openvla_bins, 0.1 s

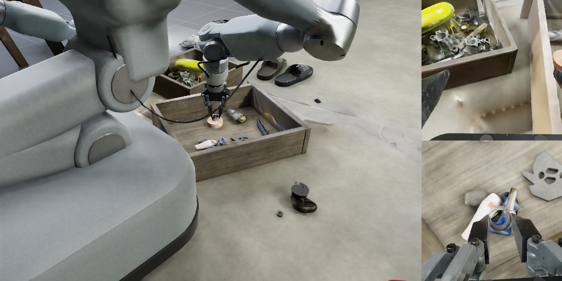R 17 -84 1185, 1 66 75, 99 7 -8, 24. L -223 -295 1349, 72 22 66, 49 50 -71, 101. Camera 775, 0 -81 -59

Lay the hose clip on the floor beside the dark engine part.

132 130 123 129 117 120 0 128 128 128 128 128 128 255
